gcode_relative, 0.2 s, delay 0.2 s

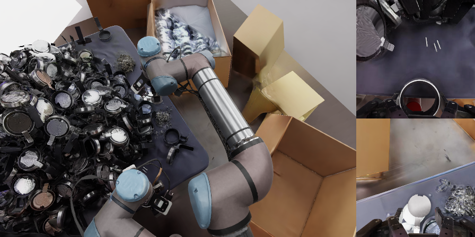R 830 78 49, 4 2 -100, -100 -6 -4, 63. L 391 148 34, 0 0 -100, 40 -92 0, 73. Camera 293 46 881, 43 -6 -90, -13 -99 0

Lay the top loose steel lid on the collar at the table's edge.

T1 G91 G1 X-0.8 Y-0.2 Z-11.5 A0.0 B0.0 C0.0 S62.7
T2 G91 G1 X2.6 Y0.9 Z-7.9 A0.0 B0.0 C0.0 S49.6
